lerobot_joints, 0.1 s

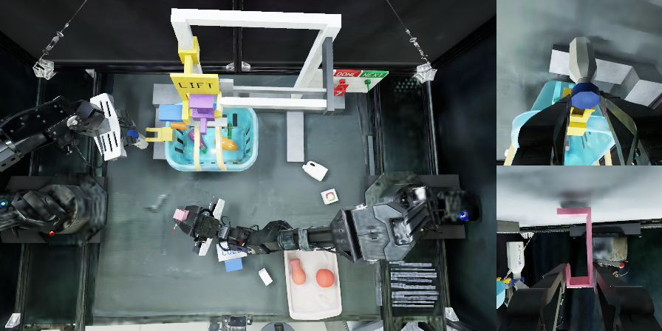R joints 10 40 9 -134 43 153, -19 151 74, 32 91 -25, -94 34 4, 25. L joints 47 -20 42 -7 57 -146, 187 268 148, 6 -21 -98, 96 28 0, 28. Camera 1 -1 899, 14 -3 -99, 0 -100 3
{"right_j1.pos": 10.4, "right_j2.pos": 39.7, "right_j3.pos": 8.7, "right_j4.pos": -133.6, "right_j5.pos": 43.2, "right_j6.pos": 152.7, "right_grip.pos": 41, "left_j1.pos": 47.4, "left_j2.pos": -20.2, "left_j3.pos": 41.7, "left_j4.pos": -6.6, "left_j5.pos": 56.9, "left_j6.pos": -145.8, "left_grip.pos": 46}

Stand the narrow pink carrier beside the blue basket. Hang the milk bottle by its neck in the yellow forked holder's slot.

{"right_j1.pos": 10.3, "right_j2.pos": 40.0, "right_j3.pos": 8.6, "right_j4.pos": -133.4, "right_j5.pos": 43.5, "right_j6.pos": 152.6, "right_grip.pos": 0, "left_j1.pos": 47.3, "left_j2.pos": -19.6, "left_j3.pos": 40.3, "left_j4.pos": -6.6, "left_j5.pos": 57.3, "left_j6.pos": -146.4, "left_grip.pos": 0}
